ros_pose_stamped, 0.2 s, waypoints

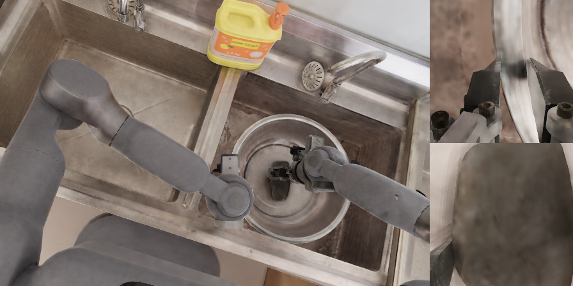R 389 -293 -195, 1 0 -100, 17 -99 0, 77. L 296 -135 -105, 23 -18 -96, 30 -92 25, 17. Camera 141 54 852, 26 -10 -96, 30 -94 18
right_pose: {position: {x: 0.3889, y: -0.2931, z: -0.1945}, orientation: {x: -0.996, y: -0.085, z: -0.004, w: 0.001}}
right_gripper: {position: 0.0773}
left_pose: {position: {x: 0.2965, y: -0.1349, z: -0.1046}, orientation: {x: 0.975, y: 0.164, z: 0.100, w: 0.112}}
left_gripper: {position: 0.0166}

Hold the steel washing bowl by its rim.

right_pose: {position: {x: 0.3857, y: -0.2927, z: -0.1952}, orientation: {x: -0.996, y: -0.090, z: 0.000, w: 0.001}}
right_gripper: {position: 0.0817}
left_pose: {position: {x: 0.2965, y: -0.1349, z: -0.1046}, orientation: {x: 0.975, y: 0.165, z: 0.100, w: 0.112}}
left_gripper: {position: 0.0000}
